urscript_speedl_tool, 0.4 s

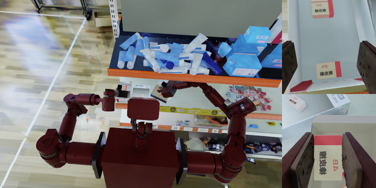R 153 940 664, -60 73 32, 49 1 87, 20. L -116 947 636, 13 82 56, 99 -6 -15, 48. Camera 1029, 2 83 55, 100 -2 0

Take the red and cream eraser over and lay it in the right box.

speedl(in_tool([-0.007, -0.002, 0.048, 0.00, -0.19, 0.01]), a=5) # right
rq_move(229) # right
speedl(in_tool([-0.016, 0.002, 0.034, 0.10, -0.13, -0.05]), a=5) # left
rq_move(92) # left
